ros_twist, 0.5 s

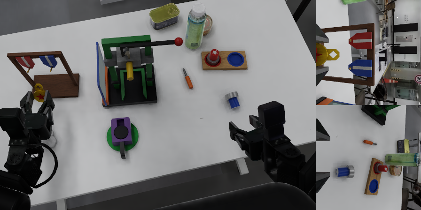R 376 -236 117, 75 13 -65, 17 -98 0, 52. L 533 294 136, 97 -10 -24, -10 -99 0, 39. Camera 136 32 900, 39 -6 -92, -16 -99 0

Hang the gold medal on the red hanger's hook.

right_twist: {linear: {x: 0.000, y: 0.000, z: 0.000}, angular: {x: 0.00, y: 0.00, z: 0.00}}
right_gripper: {position: 0.052}
left_twist: {linear: {x: 0.039, y: 0.050, z: 0.014}, angular: {x: -0.03, y: -0.28, z: -0.02}}
left_gripper: {position: 0.000}
